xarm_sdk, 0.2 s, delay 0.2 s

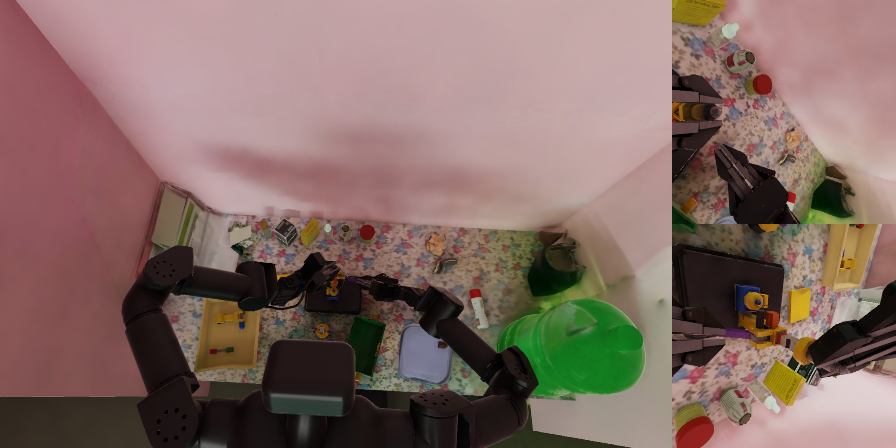R 421 -117 118, 35 73 -59, 92 -17 34, 5. L 434 -18 200, 52 -63 -57, -77 -64 0, 17. Camera 65 -43 1399, 40 2 -92, 6 -100 1
right.set_servo_cartesian([420.8, -117.3, 118.3, 150.1, -47.2, 102.2])
right.set_gripper_position(38)
left.set_servo_cartesian([434.2, -18.2, 200.5, -179.7, -55.2, -50.7])
left.set_gripper_position(136)

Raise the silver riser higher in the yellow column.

right.set_servo_cartesian([432.3, -120.8, 123.5, 172.9, -54.4, 86.2])
right.set_gripper_position(36)
left.set_servo_cartesian([434.1, -18.1, 200.2, -179.7, -55.3, -50.7])
left.set_gripper_position(0)
